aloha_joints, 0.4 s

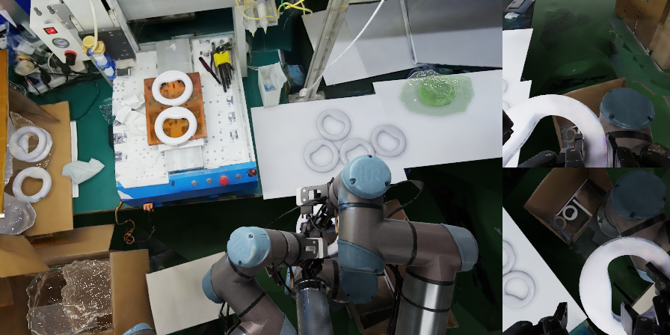R joints 55 -131 108 -66 -90 -64, 222 -301 373, 0 0 -100, -50 87 0, 60. L joints 12 -94 110 -140 -116 -145, 133 -239 330, -32 -57 -76, -87 50 -1, 28. Camera 197 -60 1220, 24 -14 -96, -49 -87 0
[0.206, -1.640, 1.926, -2.435, -2.021, -2.534, 0.32, 0.961, -2.290, 1.879, -1.152, -1.579, -1.123, 0.68]

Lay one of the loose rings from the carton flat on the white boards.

[0.204, -1.641, 1.924, -2.435, -2.019, -2.534, 0.00, 0.869, -2.337, 1.887, -1.111, -1.576, -0.836, 0.68]
